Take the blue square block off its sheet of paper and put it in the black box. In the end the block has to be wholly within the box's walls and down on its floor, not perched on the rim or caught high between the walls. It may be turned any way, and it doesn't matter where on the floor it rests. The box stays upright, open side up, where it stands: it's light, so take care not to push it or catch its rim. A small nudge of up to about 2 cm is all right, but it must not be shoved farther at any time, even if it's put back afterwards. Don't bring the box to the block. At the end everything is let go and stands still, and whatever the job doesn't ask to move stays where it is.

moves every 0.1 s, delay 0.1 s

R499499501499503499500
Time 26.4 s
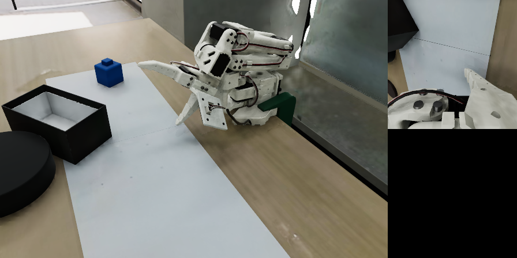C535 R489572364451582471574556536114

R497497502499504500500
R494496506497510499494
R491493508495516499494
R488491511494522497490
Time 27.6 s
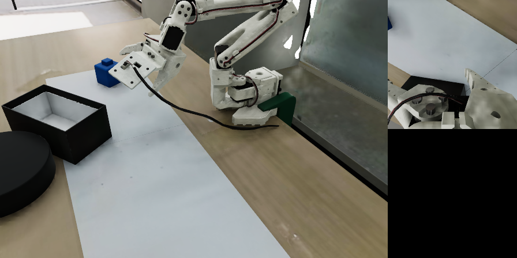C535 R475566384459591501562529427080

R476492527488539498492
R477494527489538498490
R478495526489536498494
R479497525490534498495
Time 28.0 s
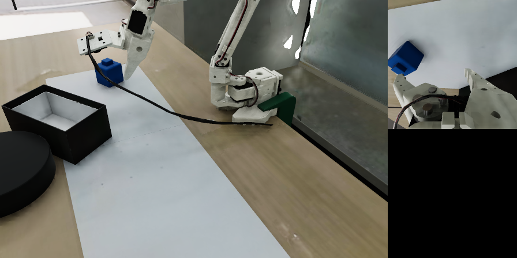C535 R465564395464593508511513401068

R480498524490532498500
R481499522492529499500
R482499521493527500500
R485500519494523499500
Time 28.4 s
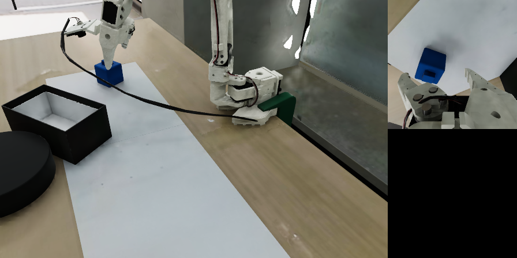C535 R457564404472595510467500406066

R486500517495520500500
R489500513496516500500
R491500511497513500500
R494499510498510501500
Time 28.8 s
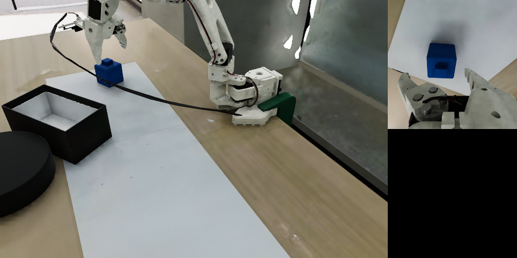C535 R453565410476597510444495417066

R497498510499507501500
R498498504
R497498498500499501500
R497497497
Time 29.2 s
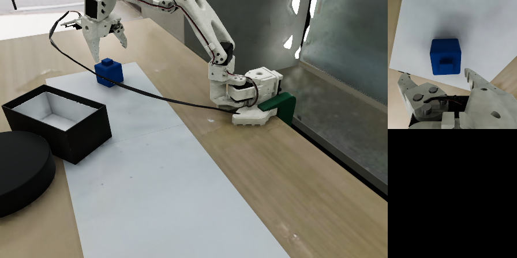C535 R453565412477597510439494421066

R498497498
R499498499
R498497499
R498497500
R499498499
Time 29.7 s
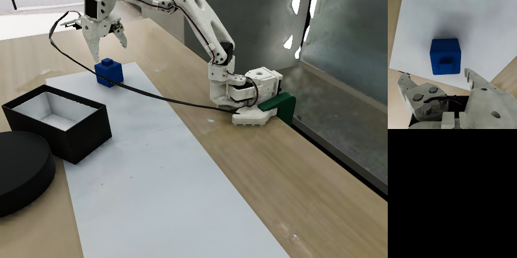C535 R452565412477597510439494421066

R499497499
R498497499
R497497500
R497497499
R498497499
R499498499
R499497499
R498497499
R497497499
R498497499
R498497499
R498497499
R498497499
R498497499
R498497499
R498497500
R499498499
R499498498
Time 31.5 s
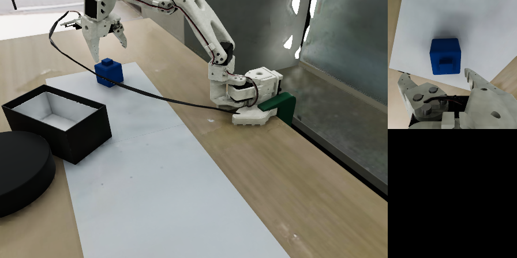C535 R452565412477597510439494421066

R498497500
R497502501
R497506501
R497513504501500501500
R498519507501501501500
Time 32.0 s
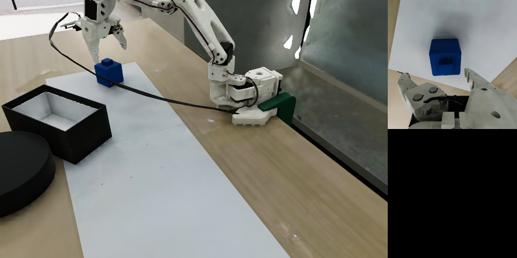C535 R452567412476597510439493421066

R498517504
R497512500501499501500
R496504499501498501460
R498501499500498500460
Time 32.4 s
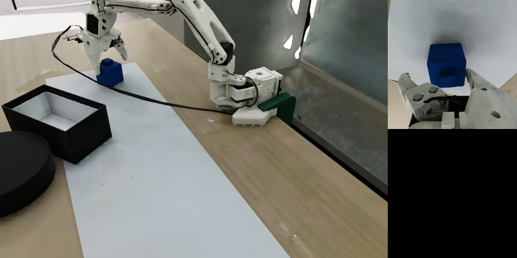C535 R451574413478597510438494422054

R498498500501499501460
R498498500501499502460
R498498499501498502460
R498497500501498502460
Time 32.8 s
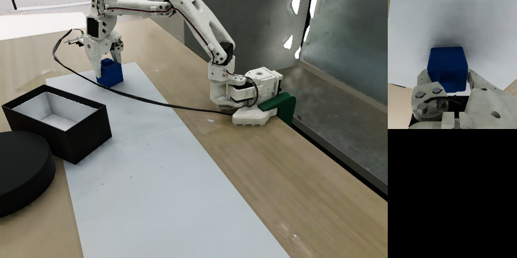C535 R452574413478597510438494422043

R498497500
R497497499
R498497499
R498496500
R498497500
R497497500
R497497500
R498497500
R498497500
R497496500
R497497499
R498497499
R498497500
R497497500
R497496500
R497497499
R498497499
R497496500
R497496500
R497497499
R498498499
R498497500
R498497500
R498497500
R498497500
R497492498
R497488498501498502490
R495476485503489503490
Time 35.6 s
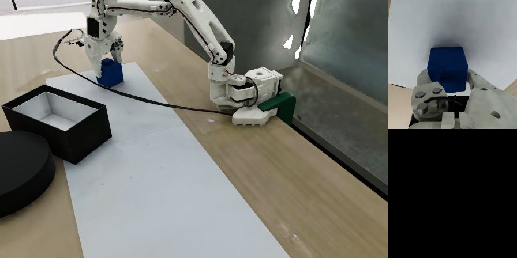C535 R452574413479597510438494422043

R493464471504480505490
R491459457506471507490
R492463451506467507490
R491468446506465508490
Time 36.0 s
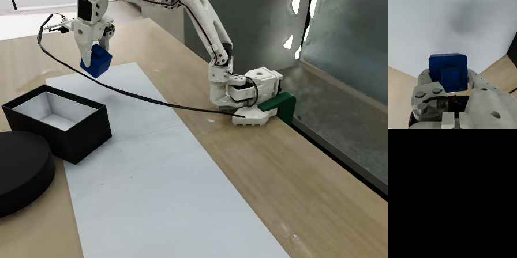C535 R449560398470595506468496405042

R492473444506463508490
R491478442506462509490
R491484441505462510490
R493492448504469509490
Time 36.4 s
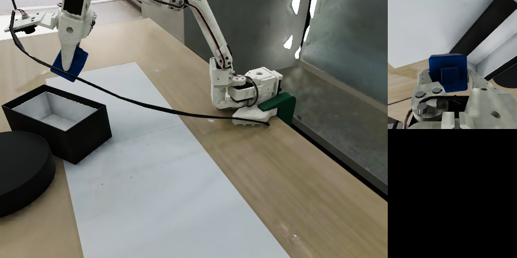C535 R445553374460592495520504402042

R496498457503474507490
R497498471502483505490
R498497481501489504490
R498496493500495504490
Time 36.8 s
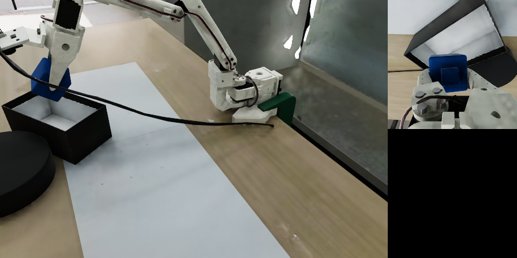C535 R445554362460591489542508410042

R498495499500498503490
R498496500
R499496499
R499495498500498503490
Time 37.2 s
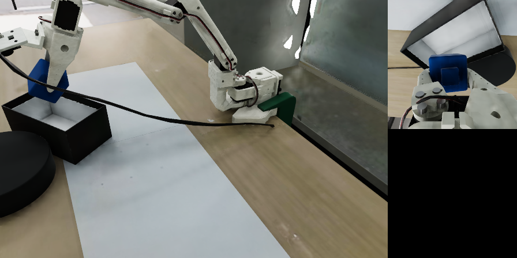C535 R444554362459591488543508410042

R499496498500498503490
R499496499
R499495498
R499495498
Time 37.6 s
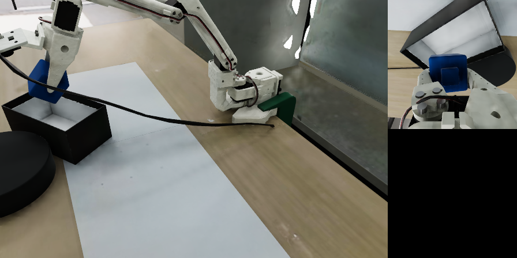C535 R445554362460591489543508410042

R499495498
R500496499
R500497499
R499494498500498503490
R498494498500498503490
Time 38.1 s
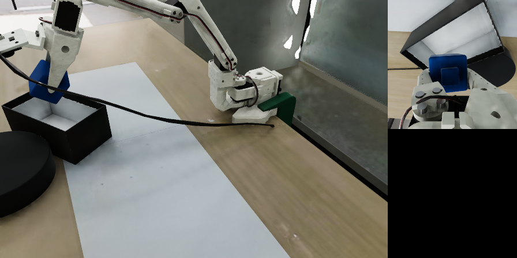C535 R445554362460591489543508410042

R499495499
R499495498500499503490
R499497498
R499497499
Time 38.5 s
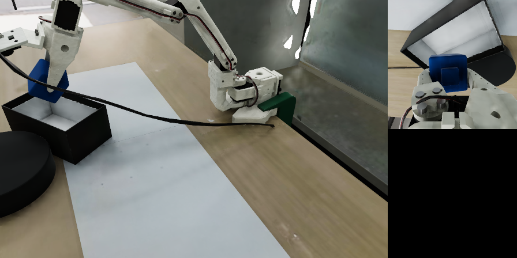C535 R445554362459591488543508410042

R500496499
R499495498
R499495498500498503490
R499496499
R499496498
R499496498
R499495499500499503490
R499495498500498503490
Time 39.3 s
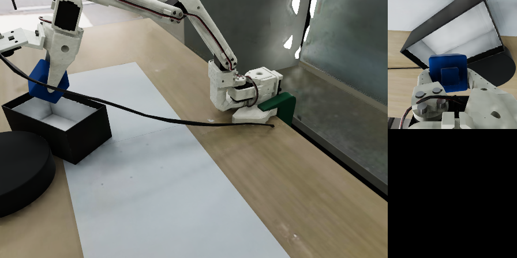C535 R445554362460591489543508410042

R500497498
R500495498
R500495498500498503490
R501495498
R502495497499498502490
